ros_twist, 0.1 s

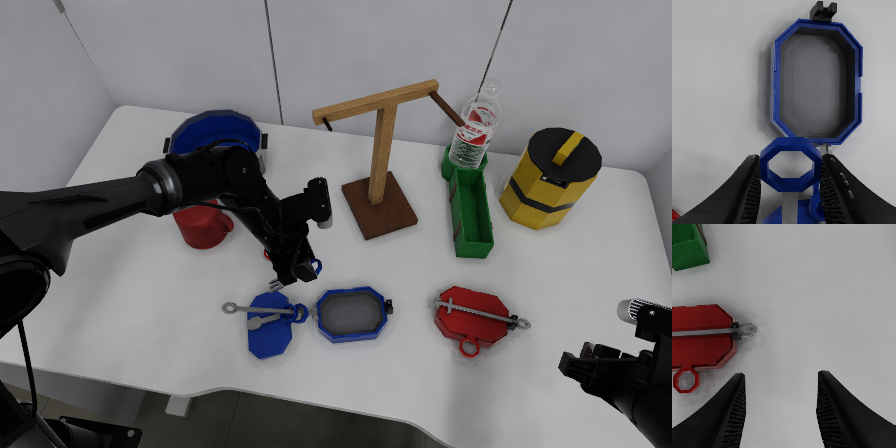R 207 -338 205, 61 -9 -79, -15 -99 0, 36. L 306 50 120, -6 -41 -91, -93 -30 20, 31. Camera 20 -46 716, 52 9 -85, 17 -98 0

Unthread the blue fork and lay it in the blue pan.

right_twist: {linear: {x: 0.000, y: 0.000, z: 0.000}, angular: {x: 0.00, y: 0.00, z: 0.00}}
right_gripper: {position: 0.036}
left_twist: {linear: {x: -0.018, y: -0.146, z: -0.044}, angular: {x: 0.23, y: -0.13, z: -0.06}}
left_gripper: {position: 0.026}
